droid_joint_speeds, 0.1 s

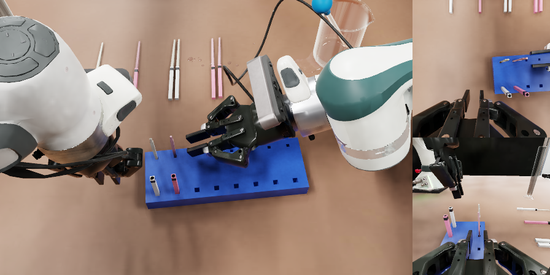R joints -18 88 67 -118 7 183 -106, 384 65 66, -13 92 -37, 99 14 -1, 23. L joints -74 2 24 -150 18 155 -69, 302 196 103, 15 3 -99, 6 -100 -2, 22. Camera 6 0 706, 52 6 -85, 5 -100 -5

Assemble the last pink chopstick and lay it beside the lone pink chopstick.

[0.00, 0.00, 0.00, 0.00, 0.00, 0.00, 0.00, 0.75, -0.24, 0.05, -0.09, 0.03, 1.72, -0.12, -1.93, 0.75]
